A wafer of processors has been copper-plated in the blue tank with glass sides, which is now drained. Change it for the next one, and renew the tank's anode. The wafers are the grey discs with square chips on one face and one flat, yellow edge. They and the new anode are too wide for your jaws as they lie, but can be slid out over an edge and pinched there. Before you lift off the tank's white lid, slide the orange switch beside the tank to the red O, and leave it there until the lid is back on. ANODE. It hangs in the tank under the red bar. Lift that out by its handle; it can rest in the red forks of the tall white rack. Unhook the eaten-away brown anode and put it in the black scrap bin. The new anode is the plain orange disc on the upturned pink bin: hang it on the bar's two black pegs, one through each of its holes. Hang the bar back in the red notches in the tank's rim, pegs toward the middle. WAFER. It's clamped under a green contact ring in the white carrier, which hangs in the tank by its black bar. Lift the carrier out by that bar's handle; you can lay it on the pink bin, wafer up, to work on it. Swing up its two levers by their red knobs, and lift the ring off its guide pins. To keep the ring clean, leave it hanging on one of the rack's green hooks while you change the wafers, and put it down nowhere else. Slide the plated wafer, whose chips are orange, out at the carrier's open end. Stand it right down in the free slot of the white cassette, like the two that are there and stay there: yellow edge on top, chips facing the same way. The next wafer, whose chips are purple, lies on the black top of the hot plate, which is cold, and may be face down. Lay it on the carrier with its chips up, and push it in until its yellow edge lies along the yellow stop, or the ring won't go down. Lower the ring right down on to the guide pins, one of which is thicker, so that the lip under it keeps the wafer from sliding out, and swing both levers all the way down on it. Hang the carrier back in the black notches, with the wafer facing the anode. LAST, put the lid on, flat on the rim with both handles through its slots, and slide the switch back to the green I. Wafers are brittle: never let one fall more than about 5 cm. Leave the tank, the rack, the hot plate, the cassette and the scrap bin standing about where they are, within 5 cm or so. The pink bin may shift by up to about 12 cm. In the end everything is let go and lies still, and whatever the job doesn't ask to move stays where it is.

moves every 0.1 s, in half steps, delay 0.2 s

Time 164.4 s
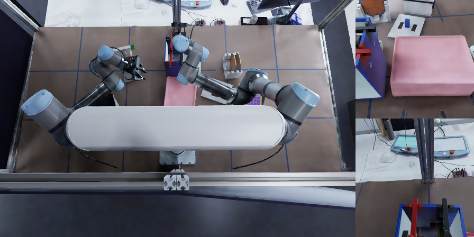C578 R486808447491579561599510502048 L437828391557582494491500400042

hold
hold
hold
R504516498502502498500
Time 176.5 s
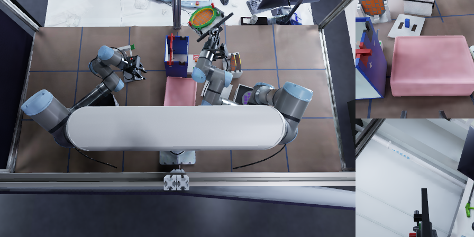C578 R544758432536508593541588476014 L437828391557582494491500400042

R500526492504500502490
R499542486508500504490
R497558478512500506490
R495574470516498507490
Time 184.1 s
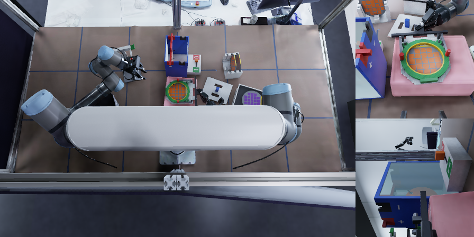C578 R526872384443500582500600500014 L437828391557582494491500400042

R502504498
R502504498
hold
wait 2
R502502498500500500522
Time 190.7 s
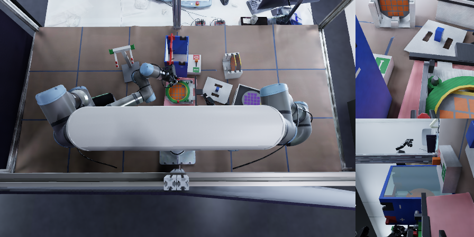C578 R536873376443500582500600500036 L490867400563577509515500401017

L500498500500500500484
L502490500500500512484
L502480500501500524490
L504472502501500534490
L506466502500500542490
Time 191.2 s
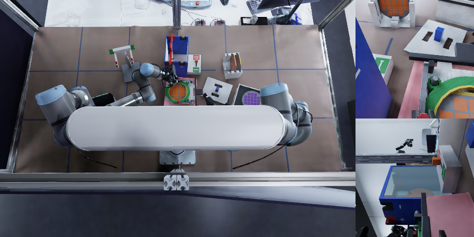C578 R536873376443500582500600500036 L491866400562578509515500401016

L508464502500500546490
L508462502500500548490
L510462500500500550490
L512462500500500550490
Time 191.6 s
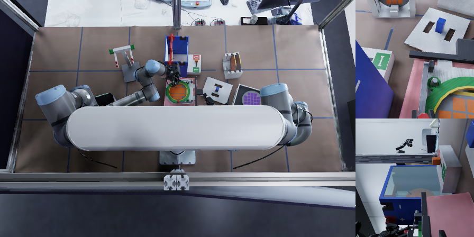C578 R536873376443500582500600500036 L492863400549587509515502401016

L516464497500500550490
L516464497500500550490
L520466497500500550490
L520466497500500550490
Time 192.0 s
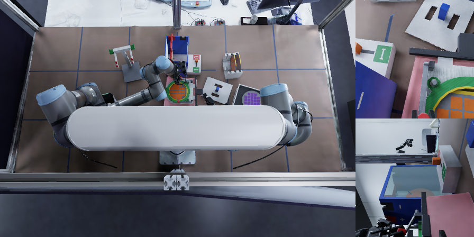C578 R536873376443500582500600500036 L493858401530595509514505401016

L524468497498500550490
L524470497498500550490
L526470497498500550490
L528472499498500550490
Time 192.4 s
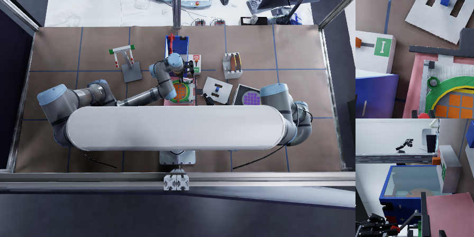C578 R536873376443500582500600500036 L496854400510599509513508401016

L530474499500500550490
L532474499500500550490
L532476499500500548490
L530480499500502546490
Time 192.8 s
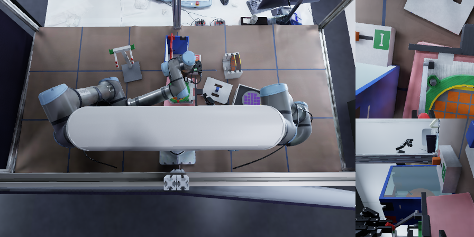C578 R536873376443500582500600500036 L499851400490599509511510401016

L526484499500502540490
L524486499499502536490
L522488499499500532490
L522490497499500528490
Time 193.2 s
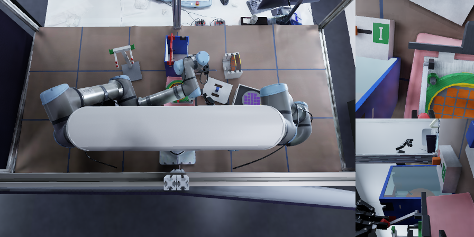C578 R536873376443500582500600500036 L503848400471595509509512401016

L520492497499500526490
L518494497499500524490
L516494499499500522490
L516496499501500520490
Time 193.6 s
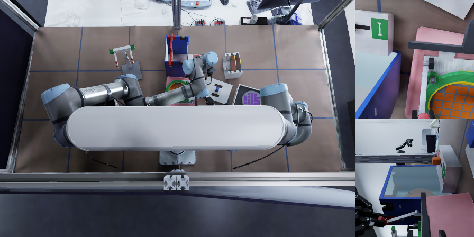C578 R536873376443500582500600500036 L505847400460591509507512401016

L514496499501500518490
L514498499501500516490
L512498500501500514490
L510498500500500512490
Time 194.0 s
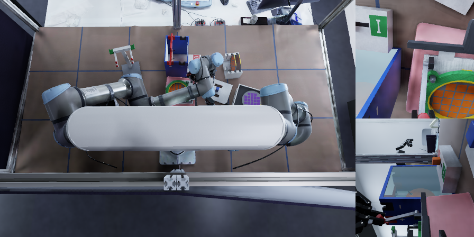C578 R536873376443500582500600500036 L507846400452587509506513401016

L508498500500500512490
L508498500500500510490
L508500500500500510490
L508500500500500510490
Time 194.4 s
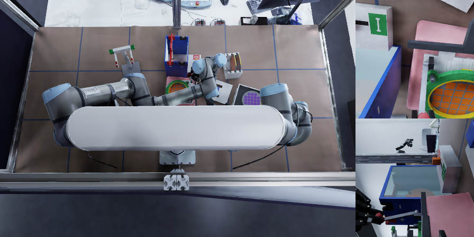C578 R536873376443500582500600500036 L508846400448585509505513401016

L508500498498500510490
L508500498498500510490
L508500498498500510490
L508500498500500510490
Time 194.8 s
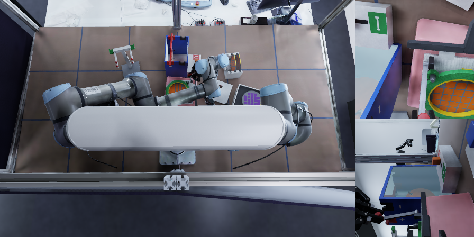C578 R536873376443500582500600500036 L509846400444583509505514401016

L508500500500500510490
L508500500500500510490
L508500500500500508490
L506500500500500506490
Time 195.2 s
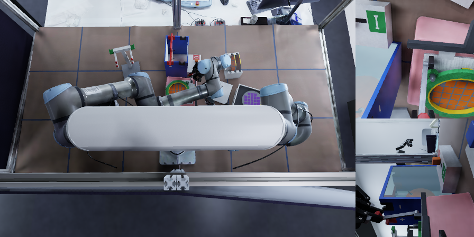C578 R536873376443500582500600500036 L510846400441580508504513401016

L504500500
hold
hold
hold
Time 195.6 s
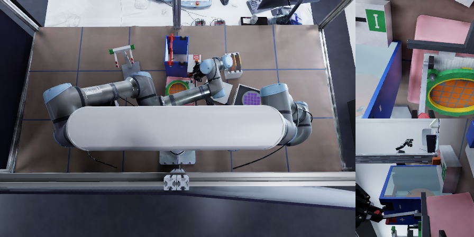C578 R536873376443500582500600500036 L510846400439579508504514401016

L502500500500500500526
L500502500500500500526
L500502500500500500526
L500502500500500500526
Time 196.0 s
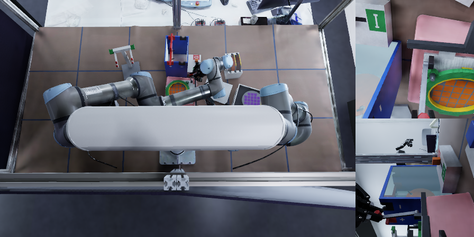C578 R536873376443500582500600500036 L511846400438578508504514401016

L500500498500500500522
L500500500500500500508
hold
hold
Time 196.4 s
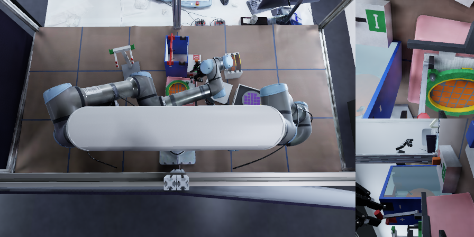C578 R536873376443500582500600500036 L511846400438578509504514401042

L510486500
L528462497
L536448495
L532454495
L524468497
L514482497
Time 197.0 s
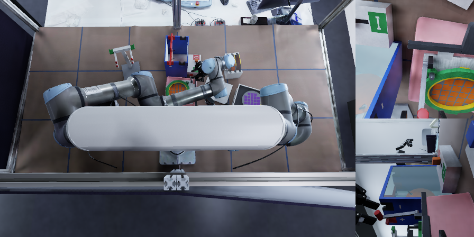C578 R536873376443500582500600500036 L513843400439578509504514401042

L506492498
L502496500
hold
hold
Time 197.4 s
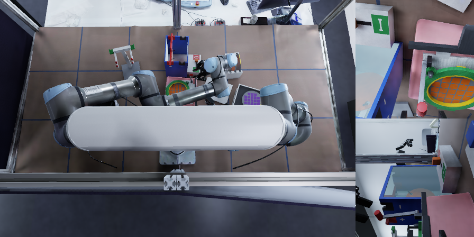C578 R536873376443500582500600500036 L515840400439578509504514401042

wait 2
L504504502500500496500
L514514503502502488500
L530526509503504476500
L545540512507508462500
L561548514510512446500
L572542511511516434500
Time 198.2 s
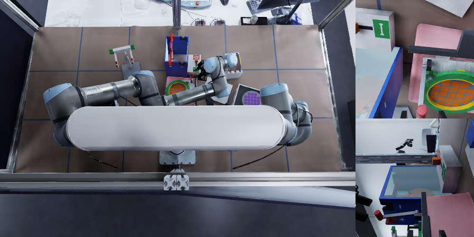C578 R536873376443500582500600500036 L517840400442581509504514401042

L580530505513520421500
L580506493515522413500
L573478479514526407500
L561446464514528405500
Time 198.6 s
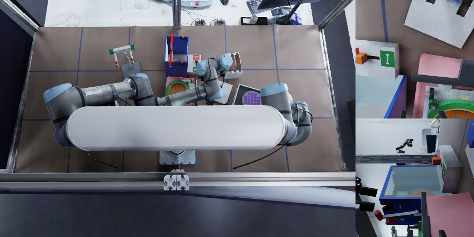C578 R536873376443500582500600500036 L526846401465592516502518402042

L544416450514530407500
L526392437515530411500
L507376430513528417500
L493374428511526428500
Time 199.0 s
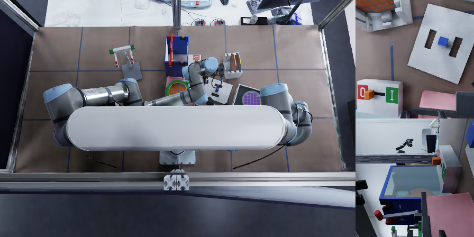C578 R536873376443500582500600500036 L534841398505597524499524403042

L485384435510522440500
L484410447506516456500
L485438465505510472500
L489464478503506484500
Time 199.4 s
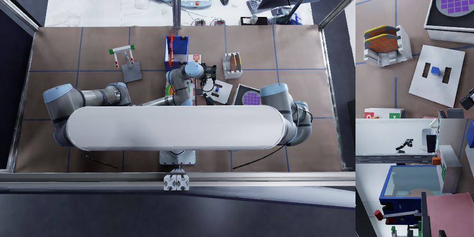C578 R536873376443500582500600500036 L535827390537589526497529404042

L492482490502504492500
L496492494
L496498498
hold
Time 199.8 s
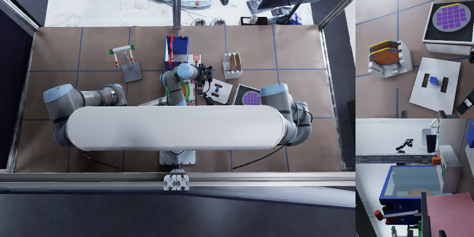C578 R536873376443500582500600500036 L534821387546585526496531405042

hold
L490514496498500498500
L467548487492498494500
L433594469485498487500
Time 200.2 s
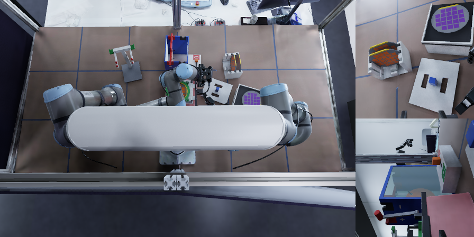C578 R536873376443500582500600500036 L534821386547585526496531405042

L388640446475496481500
L341670420467496475500
L365640429473498479500
L334638410469498477500
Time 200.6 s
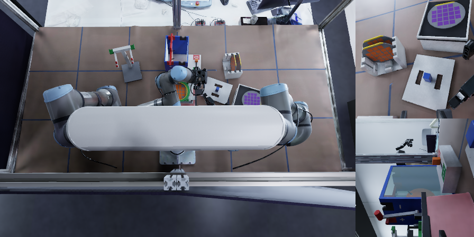C578 R536873376443500582500600500036 L527830384550584522498526404042

L316626397467500477500
L297614384465500477500
L336584406471500483500
L348564410473500485500
